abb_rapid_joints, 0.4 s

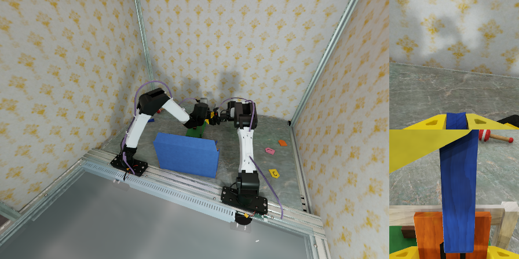R joints 15 145 106 -12 -73 -50, 477 -5 74, -9 97 -22, 100 9 0, 39. L joints -41 124 70 42 -49 -15, 472 16 152, 99 9 -13, 10 -99 11, 10. Camera -395 -209 710, 73 25 -64, 32 -95 0
T_ROB_R: MoveAbsJ [15.1,145.1,106.0,-12.0,-73.2,-49.9], vmax, fine, tool0;
T_ROB_R: g_MoveTo 39.2;
T_ROB_L: MoveAbsJ [-41.2,123.7,70.3,41.5,-48.9,-15.3], vmax, fine, tool0;
T_ROB_L: g_MoveTo 10.5;

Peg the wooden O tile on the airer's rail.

T_ROB_R: g_MoveTo 34.0;
T_ROB_L: MoveAbsJ [-41.2,123.5,69.5,42.0,-48.8,-15.6], vmax, fine, tool0;
T_ROB_L: g_MoveTo 5.7;
